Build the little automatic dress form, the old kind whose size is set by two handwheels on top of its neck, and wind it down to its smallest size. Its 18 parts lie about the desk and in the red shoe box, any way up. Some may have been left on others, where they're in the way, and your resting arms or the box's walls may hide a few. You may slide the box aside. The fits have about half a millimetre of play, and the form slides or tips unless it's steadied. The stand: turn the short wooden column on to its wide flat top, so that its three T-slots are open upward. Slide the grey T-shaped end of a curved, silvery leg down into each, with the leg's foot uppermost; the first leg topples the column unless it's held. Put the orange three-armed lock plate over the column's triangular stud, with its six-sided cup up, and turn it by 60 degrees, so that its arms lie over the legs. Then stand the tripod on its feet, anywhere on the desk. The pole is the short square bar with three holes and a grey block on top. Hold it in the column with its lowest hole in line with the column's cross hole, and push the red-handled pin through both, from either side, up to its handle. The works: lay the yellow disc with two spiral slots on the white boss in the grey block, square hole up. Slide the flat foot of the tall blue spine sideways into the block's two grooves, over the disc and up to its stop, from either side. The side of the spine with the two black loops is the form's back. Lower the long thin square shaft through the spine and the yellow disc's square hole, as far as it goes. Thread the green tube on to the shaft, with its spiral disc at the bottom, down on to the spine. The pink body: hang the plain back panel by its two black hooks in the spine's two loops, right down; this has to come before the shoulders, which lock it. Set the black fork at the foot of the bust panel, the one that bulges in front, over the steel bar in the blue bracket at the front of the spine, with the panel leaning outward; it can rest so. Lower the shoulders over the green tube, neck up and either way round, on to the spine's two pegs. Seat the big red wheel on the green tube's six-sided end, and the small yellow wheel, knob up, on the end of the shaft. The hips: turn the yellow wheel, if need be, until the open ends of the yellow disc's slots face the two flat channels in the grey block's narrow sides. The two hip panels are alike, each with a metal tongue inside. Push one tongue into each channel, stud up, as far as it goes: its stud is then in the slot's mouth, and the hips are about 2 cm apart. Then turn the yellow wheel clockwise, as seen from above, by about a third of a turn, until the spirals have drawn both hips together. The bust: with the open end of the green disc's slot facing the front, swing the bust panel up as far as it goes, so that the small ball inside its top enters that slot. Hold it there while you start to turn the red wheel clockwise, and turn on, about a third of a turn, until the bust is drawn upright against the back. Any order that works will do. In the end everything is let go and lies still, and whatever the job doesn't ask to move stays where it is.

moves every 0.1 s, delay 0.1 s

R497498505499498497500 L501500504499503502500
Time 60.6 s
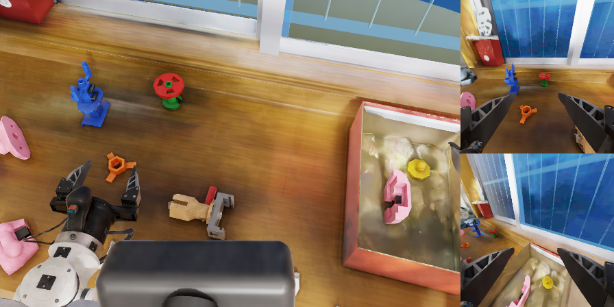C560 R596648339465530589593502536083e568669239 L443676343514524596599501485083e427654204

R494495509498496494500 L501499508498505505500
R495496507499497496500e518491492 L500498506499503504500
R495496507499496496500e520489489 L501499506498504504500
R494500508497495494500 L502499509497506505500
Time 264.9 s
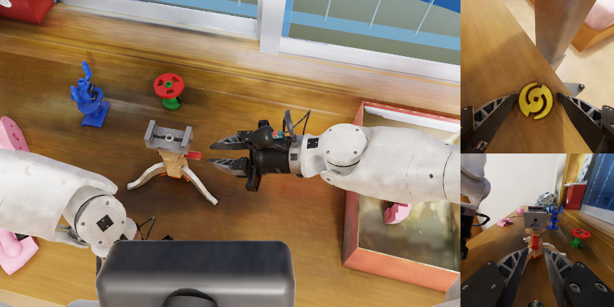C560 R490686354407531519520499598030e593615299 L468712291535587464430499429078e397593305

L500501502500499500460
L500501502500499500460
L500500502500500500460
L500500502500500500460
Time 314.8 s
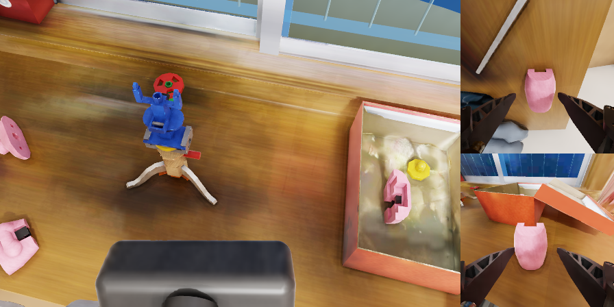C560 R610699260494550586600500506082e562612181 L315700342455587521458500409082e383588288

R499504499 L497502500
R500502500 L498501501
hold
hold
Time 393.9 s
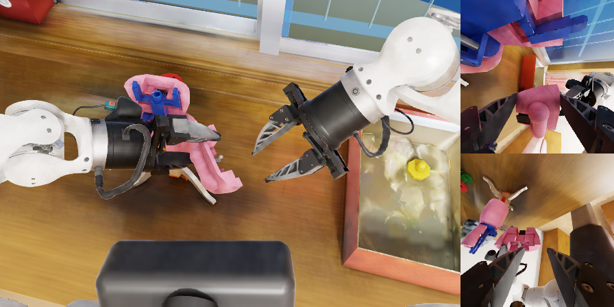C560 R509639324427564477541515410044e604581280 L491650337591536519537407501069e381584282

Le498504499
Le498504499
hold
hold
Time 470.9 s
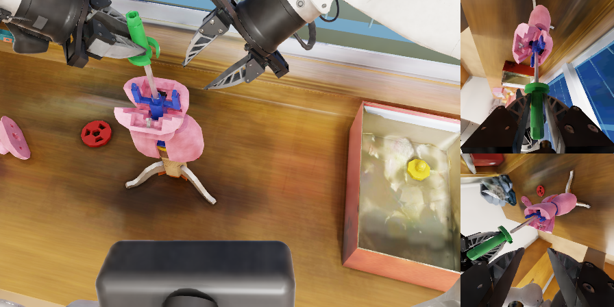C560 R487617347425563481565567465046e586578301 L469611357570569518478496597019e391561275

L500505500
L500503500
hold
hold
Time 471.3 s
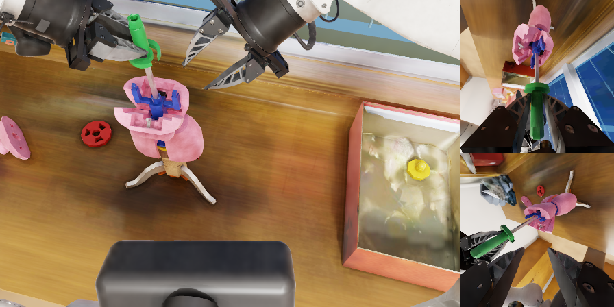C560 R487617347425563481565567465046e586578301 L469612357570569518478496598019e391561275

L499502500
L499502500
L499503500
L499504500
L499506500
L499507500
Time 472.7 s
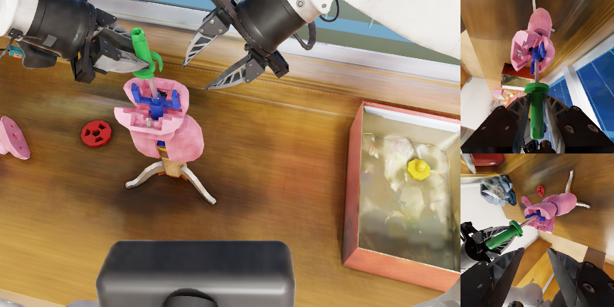C560 R487617347425563481565567465046e586578301 L469618357570569518478496597019e390563276

L500507500
L499507500
L499508500
L500507500
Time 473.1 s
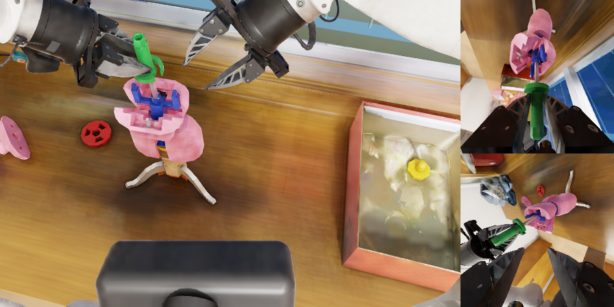C560 R487617347425563481565567465046e586578301 L469621357570569518478496597019e389563276

L500507500
L499507501
L499507500
L500506500
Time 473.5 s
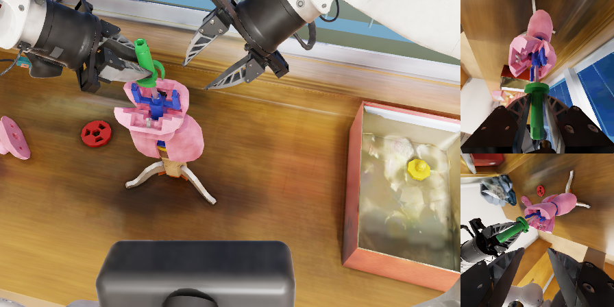C560 R487617347425563481565567465046e586578301 L469623357570569518478496598019e389564277

L500507500
L499507500
L499507500
L500507500
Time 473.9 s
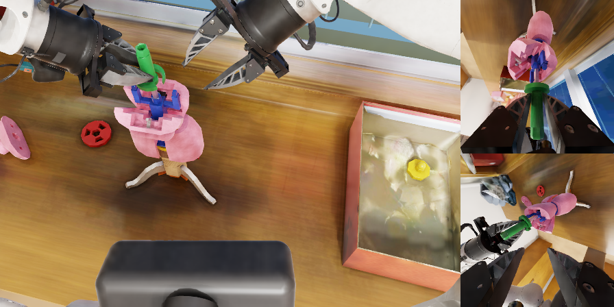C560 R487617347425563481565567465046e586578301 L469626357570569518478496597019e389565278

L500507500
L500507500
L499508500
L499507500
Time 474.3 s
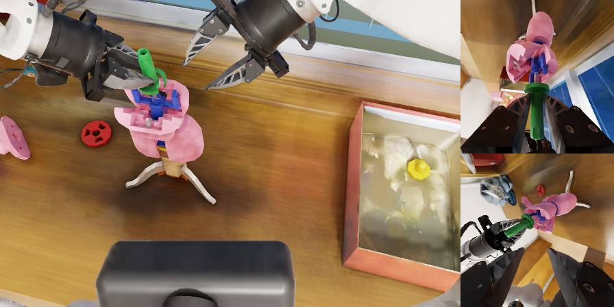C560 R487617347425563481565567465046e586578301 L469628357570569518478496597019e389565278

L500507500
L500507500
L499507500
L499507501
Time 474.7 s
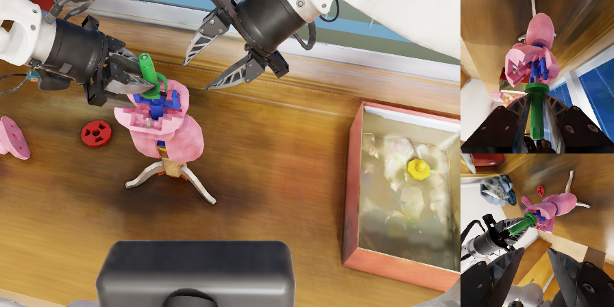C560 R487617347425563481565567465046e586578301 L469631357570569518478496598019e389566279

L500507501
L500506500
L499507500
L499508500
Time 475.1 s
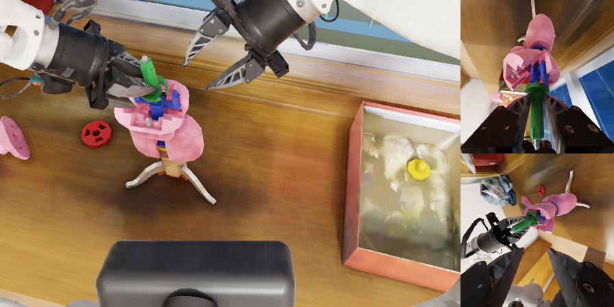C560 R487617347425563481565567465046e586578301 L469633358570569518478496597019e389567280

L499507500
L500506500
L500507500
L500507500
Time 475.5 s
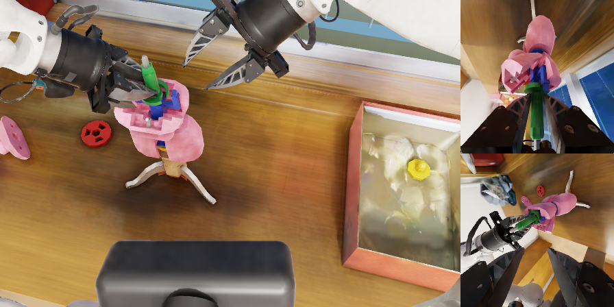C560 R487617347425563481565567465046e586578301 L469636358570569518478496597019e389567281

L500506500
L499504500
L500500500
hold
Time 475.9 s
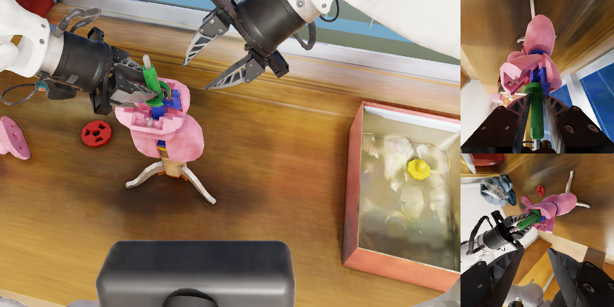C560 R487617347425563481565567465046e586578301 L470637358570569519478496597019e389568281

hold
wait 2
L500500500501500500518
L500500500501500500518
L500500500500500499514
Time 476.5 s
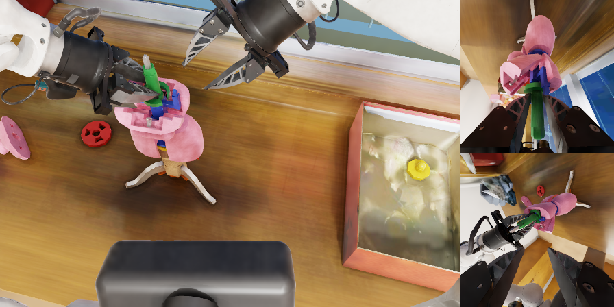C560 R487617347425563481565567465046e586578301 L470637358570569519478496597028e389567281

hold
hold
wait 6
R499501501497502499500 L496496499
R497501502495504498500 L491492498
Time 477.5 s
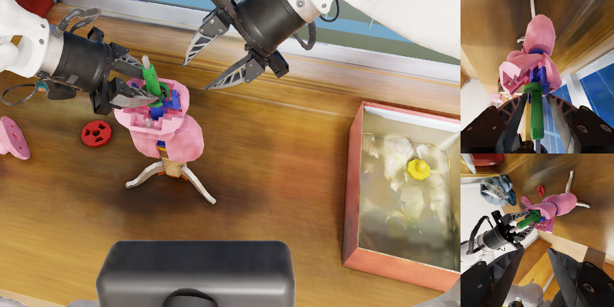C560 R487617348425563481565567464046e586578301 L469637358570569518478496598036e388568281

R498501502496504498500 L491492499
R498501502496505498500 L490494500499498500531
R497502503495506498500 L488494500498495500531
R496502502494506497500 L487493501498494500517
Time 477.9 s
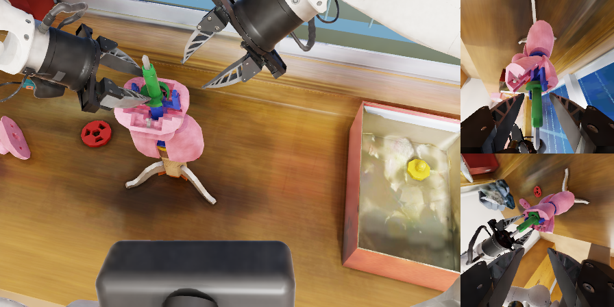C560 R486617349425564483563562454046e585578302 L465634357570569519476498597056e387568278

R496502503494506497500 L489493501498495500500
R496501505492507497500 L488496503496492499500
R496502505490509496500 L487499506494488499500
R496502505493508497500 L489501506495489500500
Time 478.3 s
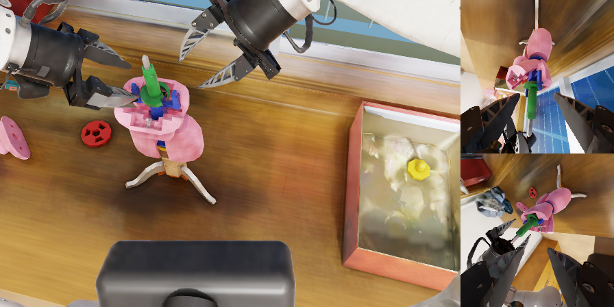C560 R484618350426565483560554441046e583577303 L460632358568569523465503594066e385569274

R496502504493508497500 L490501505495489500500
R495502505491509496500 L488501505494488499500
R496502504492507496500 L490501504495490500500
R496502505492508497500 L490502505495490500500
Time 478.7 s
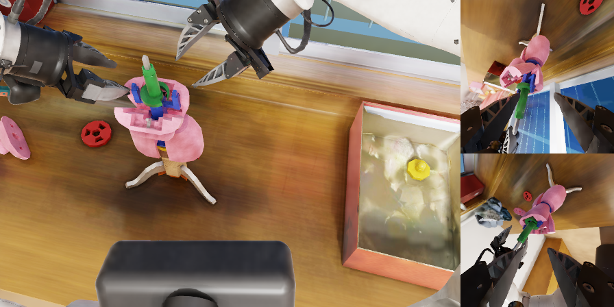C560 R482619352427566484555543428046e581576304 L455632361565571528450511586066e384570272

R495502506491509496500 L489503506494488499500
R495502505492508497500 L489503505495489500500
R496502504493508497500 L489502505495490500500
R496502505492509496500 L489503506495489499500
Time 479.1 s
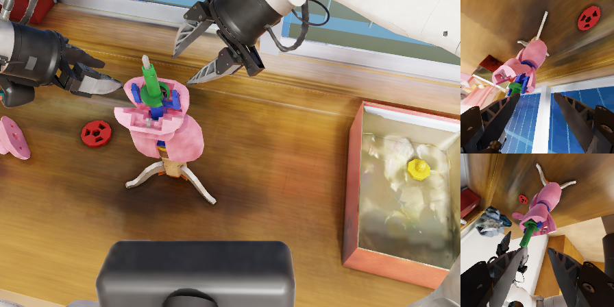C560 R480620354428568485547531417046e578575305 L451633363560573532437518576066e383570271

R495501505492507497500 L488504506495489500500
R496502505492507497500 L488504506495489500500e502495498
R496503505491509496500e490494502 L488504507495488500500
R495503504492508496500e490493502 L487504506495489500500
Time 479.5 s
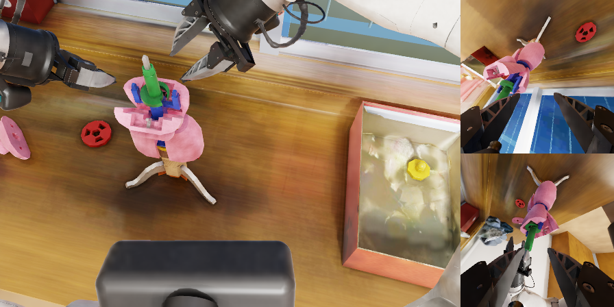C560 R479620356429569485537518409046e575574306 L446635366556575536426525562066e383570270

R496502506493508496500 L488505506496490500500
R496502506492508497500 L487506507496489500500
R496502505492508497500 L488506506495489500500
R497502503495505498500 L492504504497493501500e506491501
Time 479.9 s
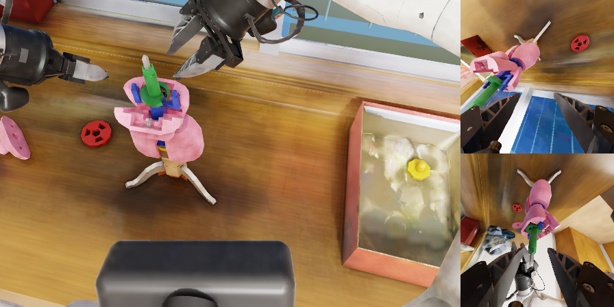C560 R477621358431571485527505404046e572572307 L442637368550577540417530547066e383569270

R499502501 L492505504498494501500e506491502
L490506505497492500500
L488508506496490500500
L490506505497492501500
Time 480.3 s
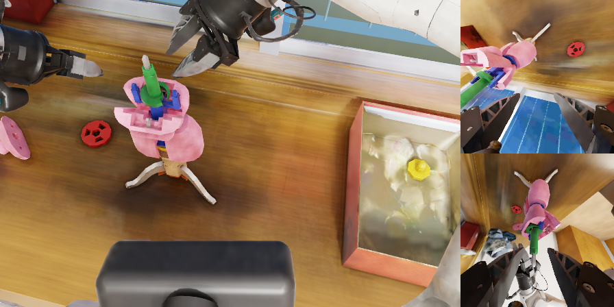C560 R476621359431571485524503403046e571572308 L438639370546578542412533536066e385567271

L491507504497493501500
L490508505497492500500
L488510505497491500500
L489509505497491501500
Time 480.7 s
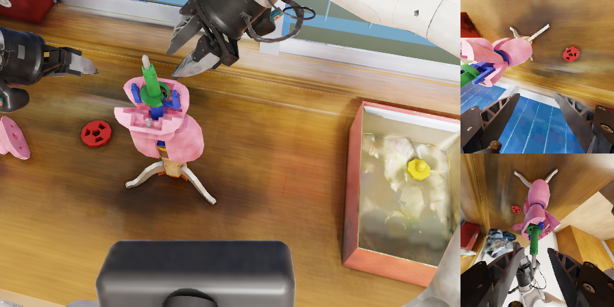C560 R476622359431571485524502403046e571572308 L434642372541580543409534523066e386566272

L490509505497492501500e506494505
L490510505498492501500
L488511504498492501500
L490511503497493500500
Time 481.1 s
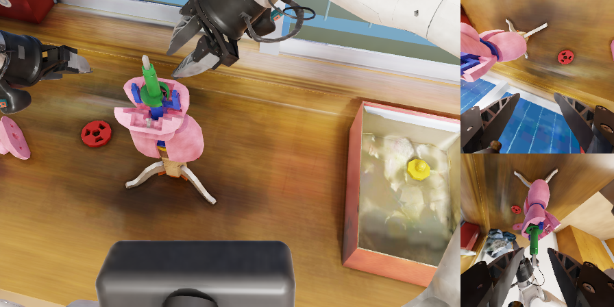C560 R476622359431571485524502403046e571572308 L430646375536582545407535510066e387564274

L491508504497494500500
L491508504498494501500
L490510504499494502500
L490512503499493501500
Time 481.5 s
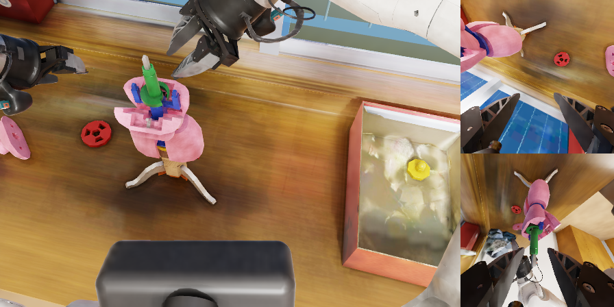C560 R476622359431571485524502403046e571572308 L426650376532583546407536500066e388565276

L490511503498493501500
L491511503498494501500
L492508503499495501500
L492509502499495501500
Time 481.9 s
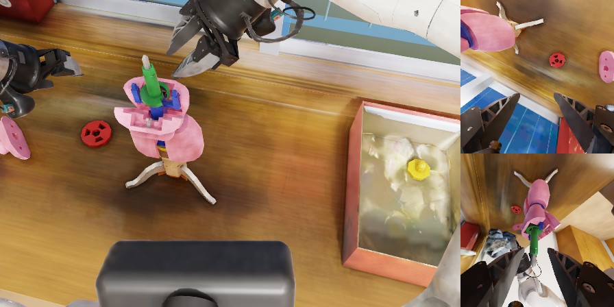C560 R476622359431571485524502403046e571572308 L423654378527584547407535491066e389565278

L491511502499495501500
L490512502499495501500
L490511502499495501500
L490511502499494501500
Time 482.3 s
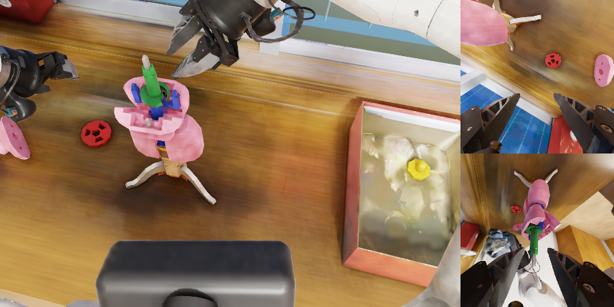C560 R476622359431571485524502403046e571572308 L419658379523585548408535483066e389566279

L490512502499494501500
L492510501499496501500
L492510500500496502500
L491510500501495502500
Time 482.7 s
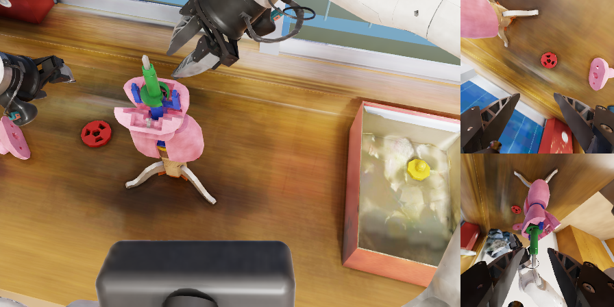C560 R476622359431571485524502403046e571572308 L415662380518585549409534476066e389567281

L492513498500496501500
L491513499499496501500
L491512499500496501500
L490511500500495501500
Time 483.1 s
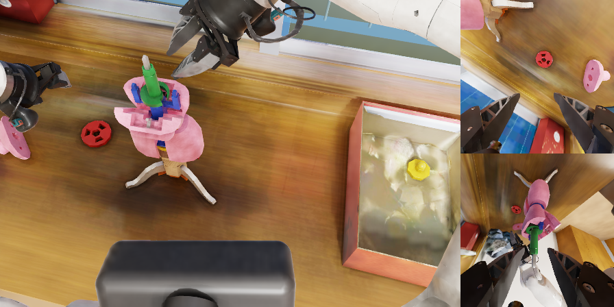C560 R476622359431571485524502403046e571572308 L412667380514585551410533470066e388569282

L491513499500495501500
L492510500500497501500
L492510498500497501500
L490510498501497502500
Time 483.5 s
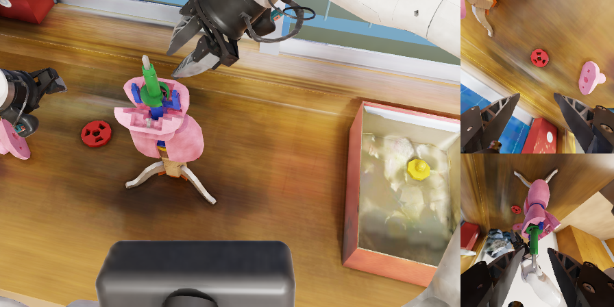C560 R476622359431571485524502403046e571572308 L408671380510585552412532465066e388571283

L491512496501497502500
L492512496501497501500
L491512496500497501500
L491512496501497501500
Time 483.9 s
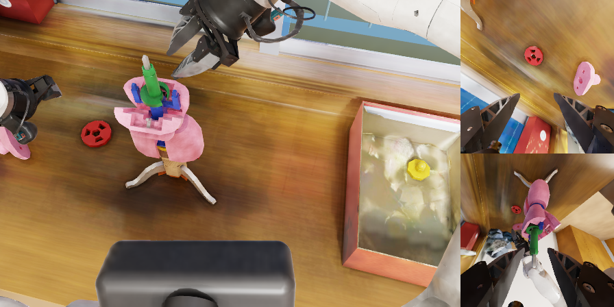C560 R476622359431571485524502403046e571572308 L404675380506584555413531461066e387573283

L490511497501496501500
L493511496500497501500
L493510496501498502500
L491510495502498502500
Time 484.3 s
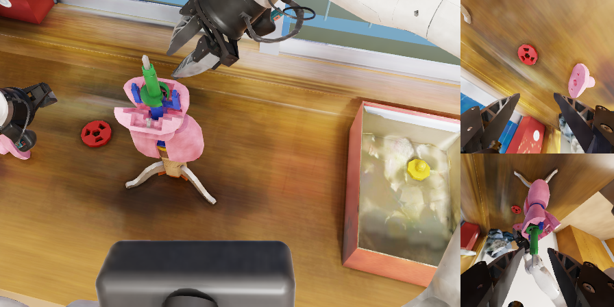C560 R476622359431571485524502403046e571572308 L400679379502583556415530458066e386575283

L491511493501498501500
L492511494501498501500
L492511495502498501500
L492511494502498501500
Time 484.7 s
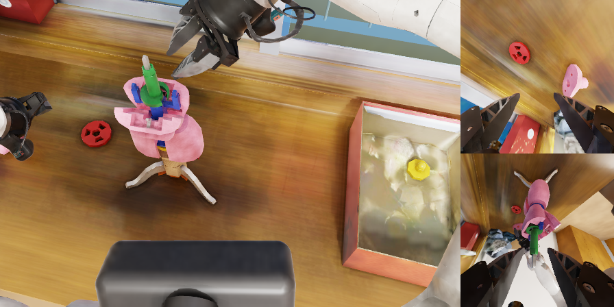C560 R476622359431571485524502403046e571572308 L396683377498581559415530456066e385577283

L492510494502498501500
L494509495501498501500
L493509494501499501500
L492508493502499502500
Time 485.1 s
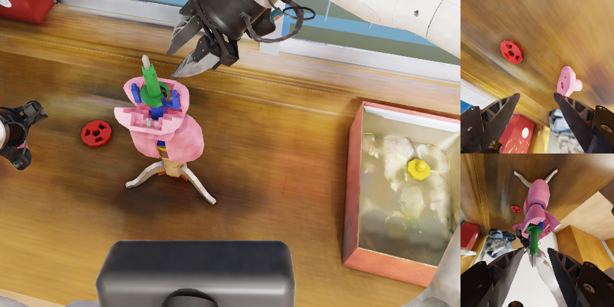C560 R476622359431571485524502403046e571572308 L392687376495579561416530454066e383579282

L491510492502498502500
L492510492502499501500
L492509492502499501500
L491509492502498501500
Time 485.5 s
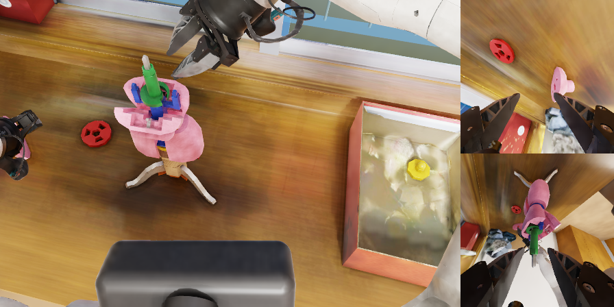C560 R476622359431571485524502403046e571572308 L388690373491576564417530453066e382582281

L493509493502499501500
L493509493502499501500
L494507494502499501500
L494506494502499501500e500502501
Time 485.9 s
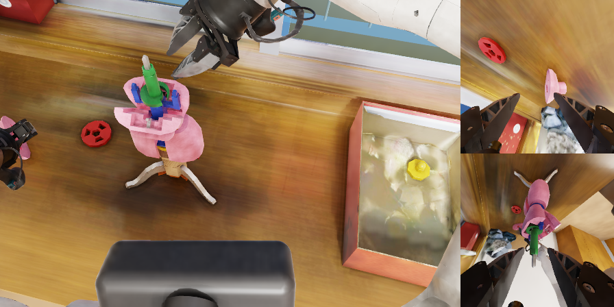C560 R476622359431571485524502403046e571572308 L384694371489574566417530452066e381584280

L495505495
L496505495501500501500
L495504496
L495505495501500501500
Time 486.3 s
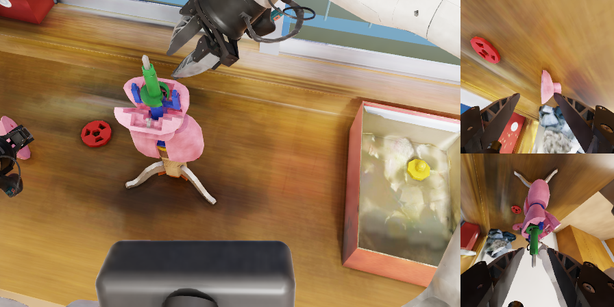C560 R476622359431571485524502403046e571572308 L382696369487572568418530452066e380585280

L495503497
L496503497501499501500
L496503497
L498503497
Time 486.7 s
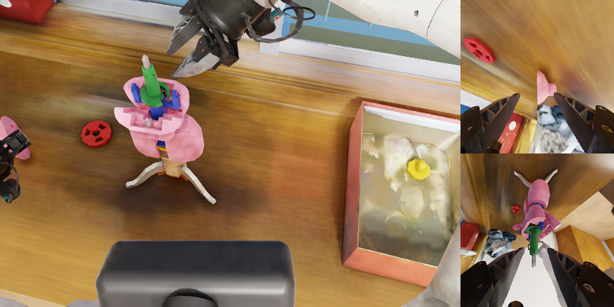C560 R476622359431571485524502403046e571572308 L380697367486571569418530452066e380586279

L498502498501500500500
L497502498
L497503497
L497502498501500501500
